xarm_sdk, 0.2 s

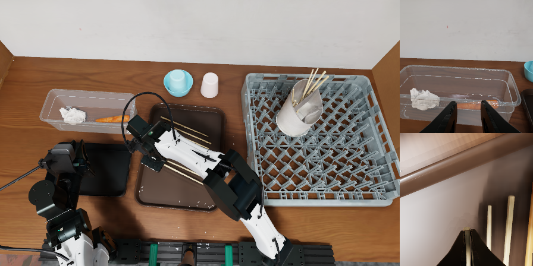R 290 126 43, 7 15 -99, 91 -42 0, 3. L 271 323 217, 99 6 -9, 6 -100 0, 19. Camera 8 -4 869, 43 -2 -90, 2 -100 3
right.set_servo_cartesian([290.5, 125.8, 43.2, 179.9, -9.7, 65.2])
right.set_gripper_position(31)
left.set_servo_cartesian([271.3, 323.0, 216.8, -179.4, -84.7, 3.0])
left.set_gripper_position(178)

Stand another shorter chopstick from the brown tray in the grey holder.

right.set_servo_cartesian([317.9, 92.3, 151.6, 175.8, -23.1, 62.9])
right.set_gripper_position(0)
left.set_servo_cartesian([271.3, 323.0, 216.9, -179.5, -84.8, 3.1])
left.set_gripper_position(181)
